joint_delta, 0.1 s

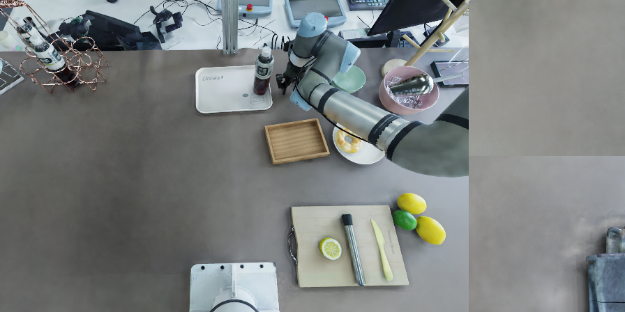R joints 53 -24 19 -54 124 47, 764 -247 14, 0 0 -100, 0 -100 0, 40. L joints -88 -86 -97 -89 -130 -2, 466 835 228, -1 11 -99, -1 -99 -11, 88. Camera 175 -4 810, 36 -1 -93, -2 -100 0

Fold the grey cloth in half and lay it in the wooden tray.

R500500500500500500501
